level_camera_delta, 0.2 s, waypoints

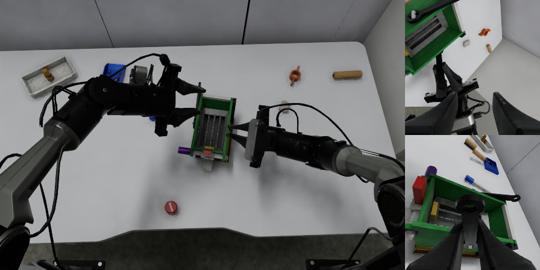R 69 727 326, -82 43 39, 13 -51 85, 14. L -19 597 339, 76 56 33, 24 -71 66, 42. Camera 853, -1 92 40, 100 1 0

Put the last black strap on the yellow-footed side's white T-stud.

R496499501501499499486 L500500500500500500499
